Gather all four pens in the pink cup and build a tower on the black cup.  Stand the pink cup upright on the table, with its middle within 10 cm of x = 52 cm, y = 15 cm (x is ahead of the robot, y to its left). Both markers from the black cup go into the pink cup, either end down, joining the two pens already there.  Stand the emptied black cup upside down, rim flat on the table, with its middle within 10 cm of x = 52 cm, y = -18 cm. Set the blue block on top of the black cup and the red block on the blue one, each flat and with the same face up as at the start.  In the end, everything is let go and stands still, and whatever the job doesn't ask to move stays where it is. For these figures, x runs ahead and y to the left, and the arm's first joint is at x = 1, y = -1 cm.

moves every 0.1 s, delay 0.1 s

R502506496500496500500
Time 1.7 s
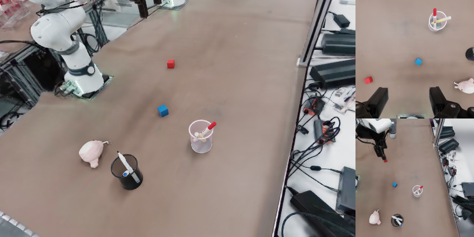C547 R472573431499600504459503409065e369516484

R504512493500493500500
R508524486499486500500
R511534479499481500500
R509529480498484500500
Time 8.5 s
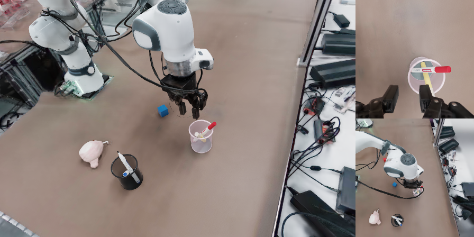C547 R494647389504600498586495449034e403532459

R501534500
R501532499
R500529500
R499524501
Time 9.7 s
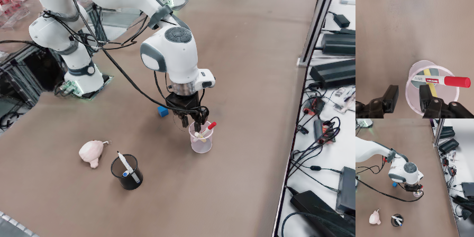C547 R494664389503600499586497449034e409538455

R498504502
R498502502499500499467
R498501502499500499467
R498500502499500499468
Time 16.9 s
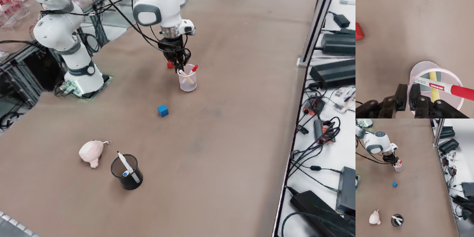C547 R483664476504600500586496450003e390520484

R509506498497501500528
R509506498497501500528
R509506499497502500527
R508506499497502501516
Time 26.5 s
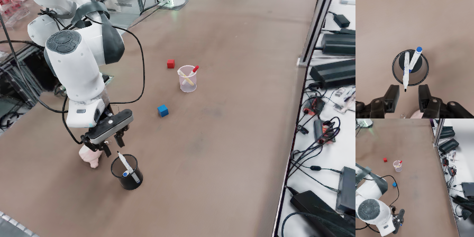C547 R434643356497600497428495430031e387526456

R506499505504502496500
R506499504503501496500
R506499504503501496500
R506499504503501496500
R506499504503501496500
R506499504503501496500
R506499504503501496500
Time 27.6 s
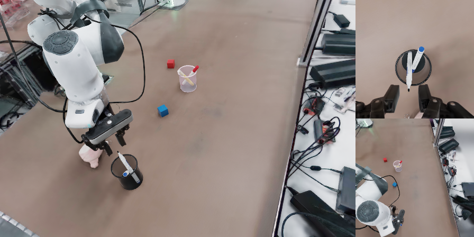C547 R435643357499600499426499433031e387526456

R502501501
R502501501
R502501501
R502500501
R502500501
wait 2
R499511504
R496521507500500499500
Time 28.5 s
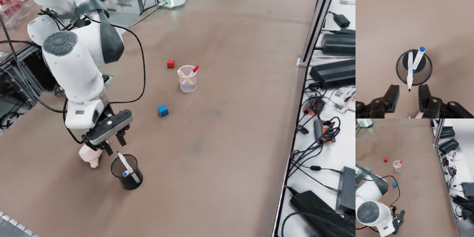C547 R435643357499600500426499432031e387526456

R495520507
R496524506
R498523504
R500522502
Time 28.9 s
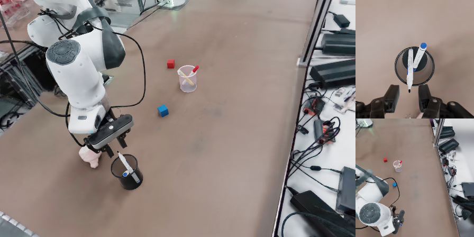C547 R434648358499600501426500433031e388527455

R500520501
R500517501
R500512501
R500510501
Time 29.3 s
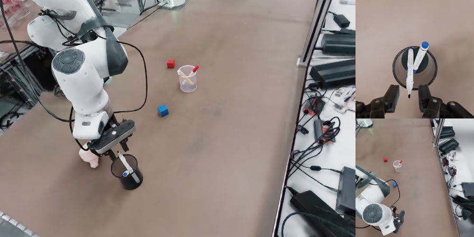C547 R434654359499600501426500433031e390528453

R500510501
R500510501
R499512501
R499510501
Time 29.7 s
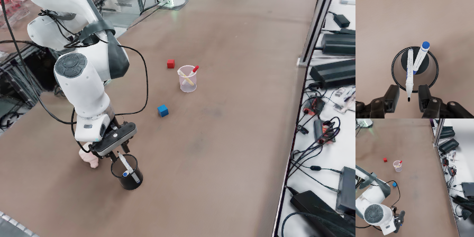C547 R434656359499600501426500433031e390529452

R500507501
R500504501
R500502501
hold
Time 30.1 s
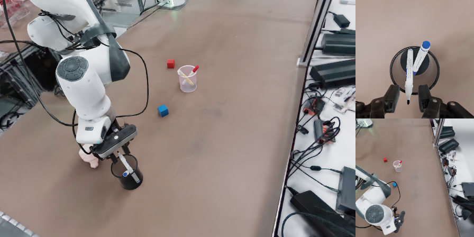C547 R434658359499600501426500433031e391530452

hold
hold
R500500503499500499470
R500498503500500499470
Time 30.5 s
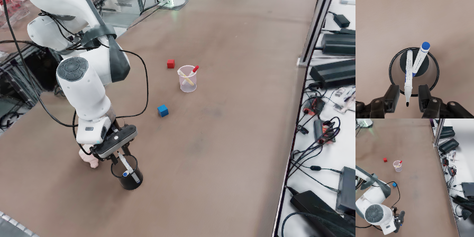C547 R434659358500600500426500433030e391530452

R500497502500500500472
R498498502500500500485
R497499502500500501491
R497499502500500501491
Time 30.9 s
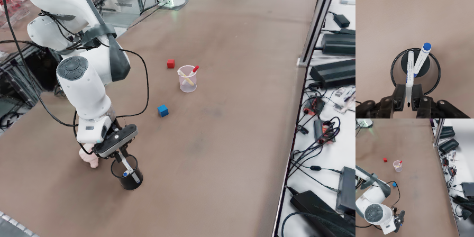C547 R435659359500600500426500433010e391530452

R497499502500500501491
R497499502
R497499502
R497499502
R497499502
R497499502
R497499502
R497499502
R497499502
R497499502
R497499501
R498499501
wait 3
R496489503
R493478507
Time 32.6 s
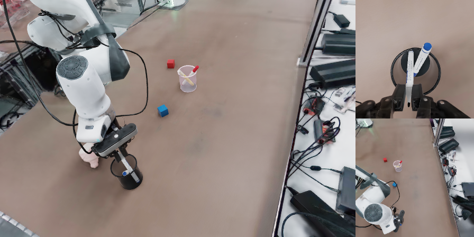C547 R434659359500600500426500432010e390529452

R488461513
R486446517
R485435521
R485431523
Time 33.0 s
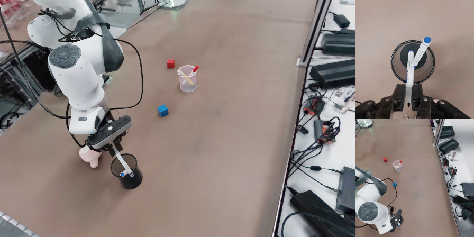C547 R431652361499600500427499432010e387526456

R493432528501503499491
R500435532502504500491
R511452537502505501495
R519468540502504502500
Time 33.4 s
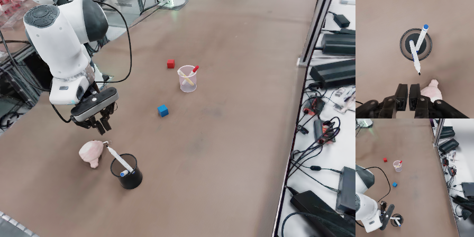C547 R427631370499600502426500433001e375519467

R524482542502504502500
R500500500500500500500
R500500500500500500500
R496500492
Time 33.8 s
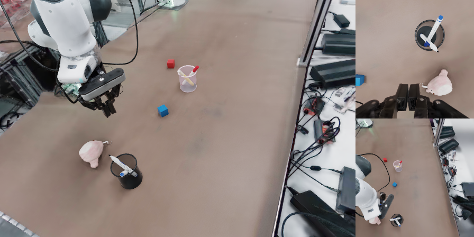C547 R430626379497600504424500435001e371518473

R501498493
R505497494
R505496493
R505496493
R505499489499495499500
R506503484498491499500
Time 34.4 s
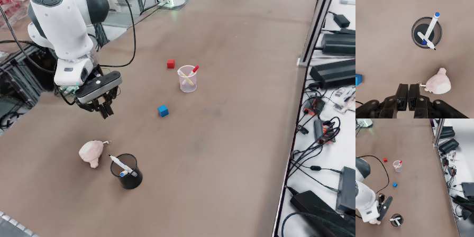C547 R429626379497600504424500435001e371518472

R506509474498484498514
R506516466498478498509
R506523459498475499514
R508526455498473499500
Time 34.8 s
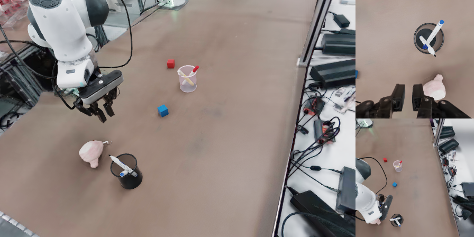C547 R428628376498600502436500423011e372518471

R511527454499473498511
R513525456499475498506
R514520463500481497505
R514516467500485497506
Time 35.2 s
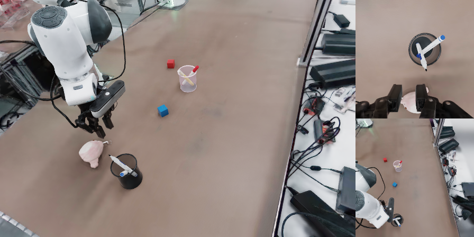C547 R427635367497600499459498409022e377520465

R514513471501487496506
R514511474501488496506
R514511476501489496500
R514511478500491496500
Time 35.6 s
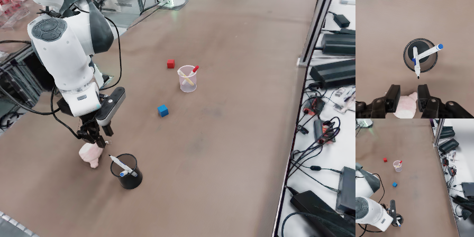C547 R427638361497600499472498404028e381522461

R515509481500494496500
R515509482501495496500
R515508483501494496500
R515509481501493496500
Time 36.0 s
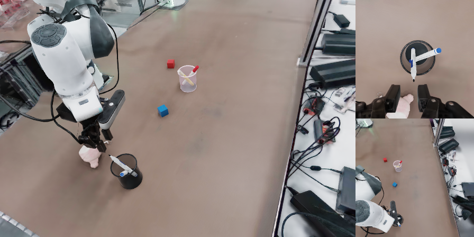C547 R427640359497600499479498402028e382523459

R515509482501494496500
R515508484501496496500
R514507486501498496500
R514505488500499496500
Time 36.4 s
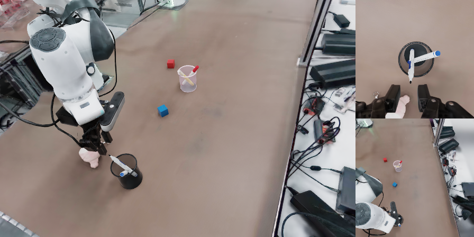C547 R427641357498600499485498401028e383524458

R514505489500500496500
R514504489501500496500
R514505490501500497500
R514505490501500497500
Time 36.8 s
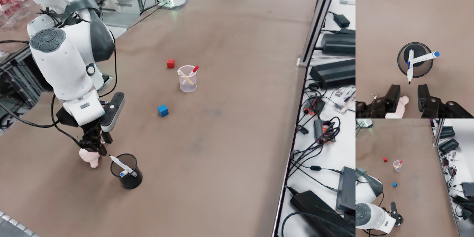C547 R428641357498600498485498401028e383524458

R514505490501500497500
R513505490501500497500
R513504490501500497500
R511504490
R509504492
R509503493
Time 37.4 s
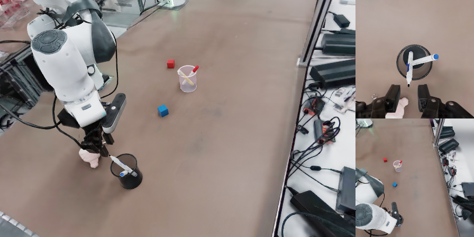C547 R429641356498600498485498401028e384525457

R508502494
R509502494501500497500
R509502494501500497500
R508502494
R508502494
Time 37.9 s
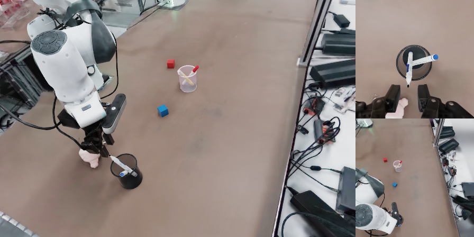C547 R429642355499600499485498401028e384525457

R508502494
R508502494
R509502494
R507503495
R505503496
R503502498
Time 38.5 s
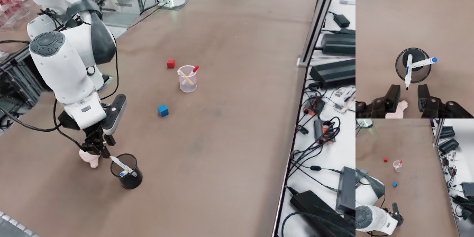C547 R430642355500600499485499401028e385526456

R503501498
R502500498
R502500498
R502500499
R502501499
R502501499
R502501499
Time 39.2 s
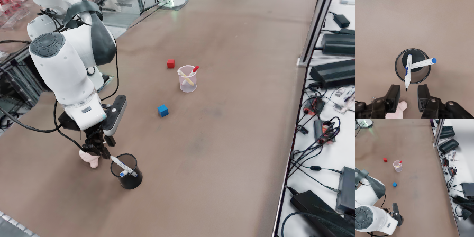C547 R430642354501600499485499401028e385526456

R502512499
R502522499500502500500
R502522499
R501525499
R500523500
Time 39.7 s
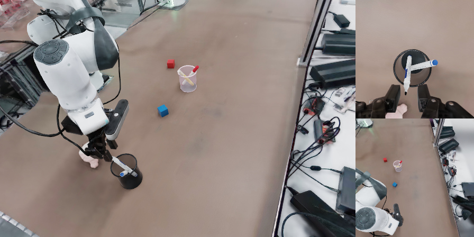C547 R431646354500600500484500401028e387527454

R500520501
R500517502499502499500
R500515503
R500511503
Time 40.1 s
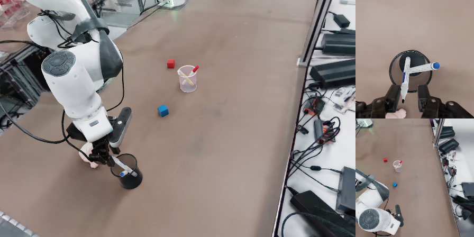C547 R431652353500600500483500401028e389529451

R499509504
R499509503
R499510503
R500510503
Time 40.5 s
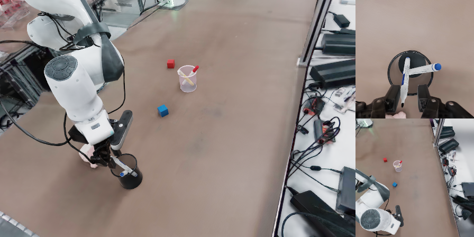C547 R431655353500600499483499402028e390530451

R500508503
R500505503
R500503503
R499501503
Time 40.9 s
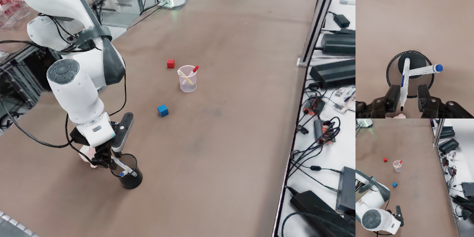C547 R431657353500600499482499402028e390530450

R499501503
R499500503
R499499503500500500472
R500498503500500500472
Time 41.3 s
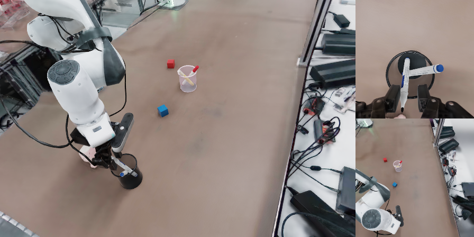C547 R431658353501600499482499402028e390530450

R500498503500500500474
R500498503500500500487
R499498502
R499498502
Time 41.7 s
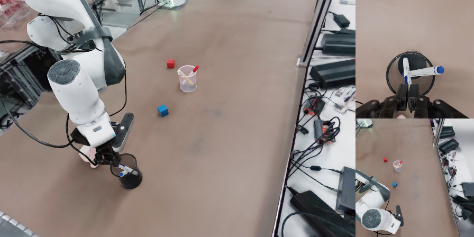C547 R431658353501600499482499402000e390530450

R499498502
R499498502
R499498502
R499498502
R499498502
R499498502
R499498502
R499498502
R499498502
R499498502
R499498502
R499499502
hold
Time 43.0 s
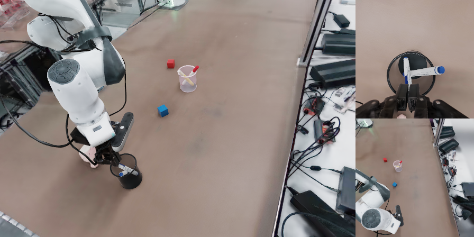C547 R431658354501600499482499402000e390530450

hold
hold
hold
hold
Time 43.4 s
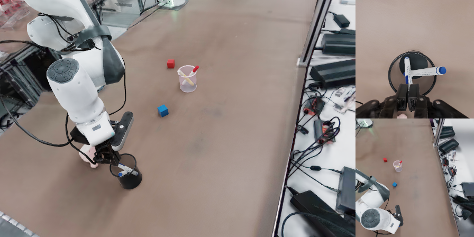C547 R431657354501600499482499402000e390530451

R500500499500500500530
R500500499500500500530
R500500499500500500529
R500500499500500500518
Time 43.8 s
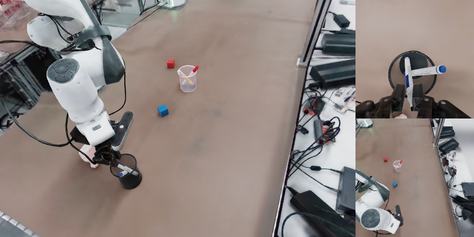C547 R431657354501600499482499402012e390530451

R500500499500500500508
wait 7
R498501499500497500500
R495501499500494500500
R492502499500491500500
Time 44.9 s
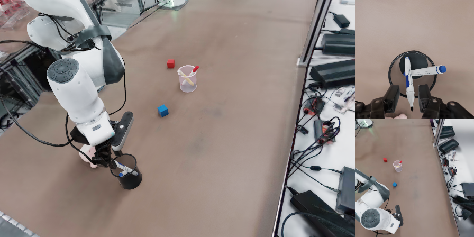C547 R431657354501600499483499401031e390530450

R490502499501489500500
R488503500501488500500
R491503501501490500500
R492503502501491500500
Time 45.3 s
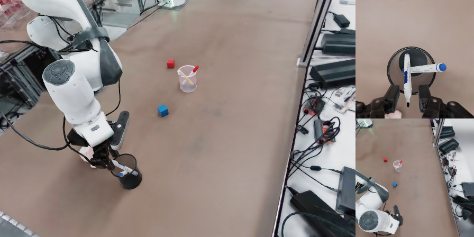C547 R428658353501600500493500400031e389530450

R494502503501491500500
R496501503500493500500
R498501503500495500500
R499500503500497500500
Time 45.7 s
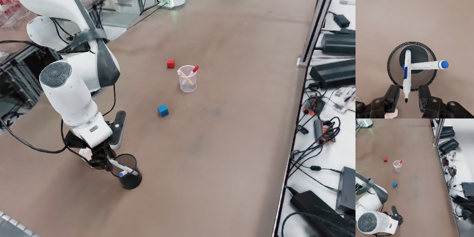C547 R427658353500600500499500400031e389530450

R499500503
R499500502
R499500502
R499500502
R499500502
R499500502
R499499502
R498499501
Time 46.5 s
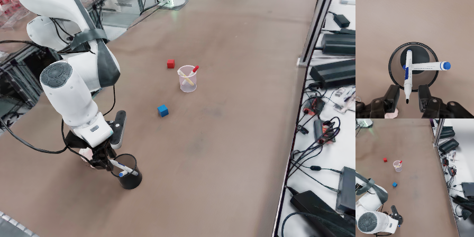C547 R427659354501600500501500400031e388530450

R498499501
hold
hold
hold
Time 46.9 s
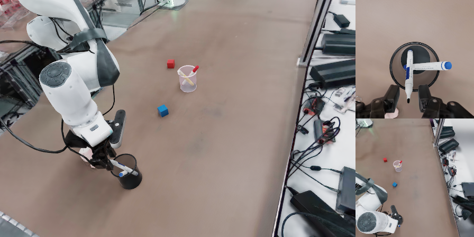C547 R427659354501600500501500400031e388530450

hold
R499499499500499501470
R499499499500499501470
R499499499500500501472
R499499499500500501485
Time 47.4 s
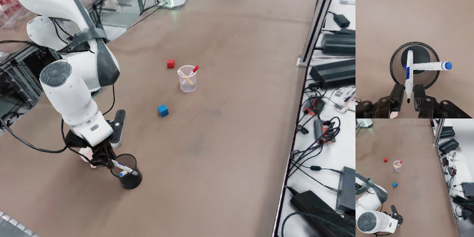C547 R427659354501600500502500400014e388530450

R499500500500500501489
R499500500500500501489
R499500500500500501489
hold
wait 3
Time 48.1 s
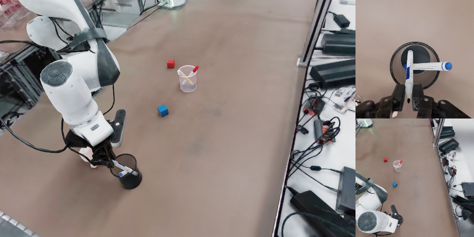C547 R427658354500600500503500400011e388529450

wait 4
R495490499
R490480499
R482463499
R476449500
R473439500
